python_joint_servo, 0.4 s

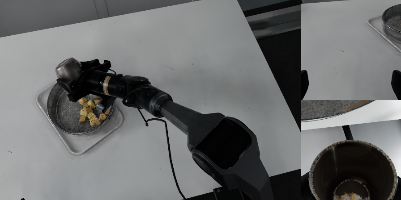R joints 32 126 -88 -57 -27 -112, 482 90 149, 57 78 -28, -70 63 34, 74. L joints 5 2 0 -6 26 9, 172 300 129, 90 5 -42, 2 -100 -8, 100. Camera 114 -47 765, 37 -9 -93, -23 -97 0
right.servo_j([0.554, 2.201, -1.533, -0.987, -0.469, -1.953])
right.gripper.move(0.074)
left.servo_j([0.094, 0.042, 0.003, -0.096, 0.459, 0.161])
left.gripper.move(0.100)

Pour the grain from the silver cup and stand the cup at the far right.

right.servo_j([0.560, 2.199, -1.521, -0.966, -0.457, -1.968])
right.gripper.move(0.033)
